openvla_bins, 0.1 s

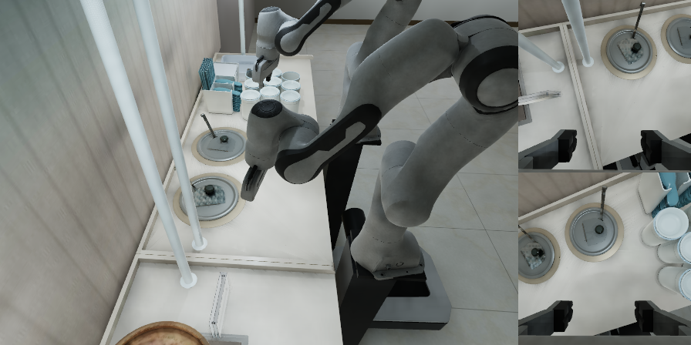R 25 -384 1368, -5 75 65, 41 -58 70, 61. L -4 31 957, -8 63 77, 34 -71 62, 61. Camera 1031, -1 -71 -70

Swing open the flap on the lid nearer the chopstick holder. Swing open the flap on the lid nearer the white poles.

122 132 133 126 134 135 203 123 128 139 132 132 136 204
